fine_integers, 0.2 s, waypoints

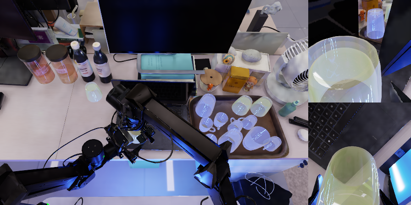R 289 13 163, 13 1 -99, -76 -64 -11, 59. L 287 19 126, 64 -74 -20, -77 -63 -11, 85. Camera -4 -29 847, 51 -3 -86, -1 -100 2
28894,1346,16306,-27769,13087,-1715,5910,28731,1854,12598,18813,-9960,16212,8492

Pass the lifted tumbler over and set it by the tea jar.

28889,1353,16254,-27788,13080,-1710,1796,29270,1473,12829,18845,-9714,16362,3044
